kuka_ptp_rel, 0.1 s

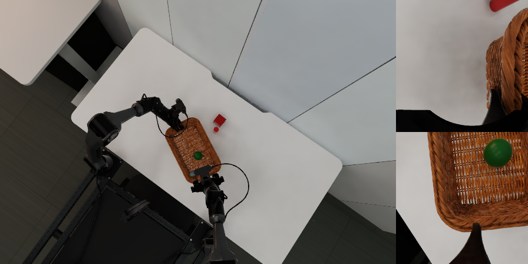R joints 31 85 -37 10 32 -24, 209 -127 180, 21 28 -94, 79 -61 0, 64. L joints -19 119 -66 -49 45 47, 354 107 109, 4 -58 -81, -41 -75 52, 13. Camera 213 -84 1403, 12 8 -99, 55 -83 0

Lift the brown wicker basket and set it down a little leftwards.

R: GRIP(64.6)
L: PTP_REL {A1 1.39, A2 -0.15, A3 0.85, A4 -0.26, A5 0.07, A6 1.35}
L: GRIP(0.0)
